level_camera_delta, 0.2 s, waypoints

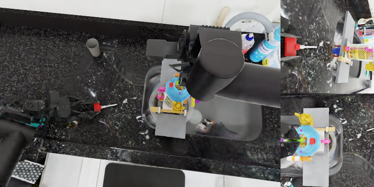R 140 644 251, 0 100 0, 11 0 99, 4. L -188 859 216, 85 50 16, 19 -1 -98, 41. Camera 884, 0 95 31, 100 0 0

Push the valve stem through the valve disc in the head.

R501500500500500500496 L523454506525504501485
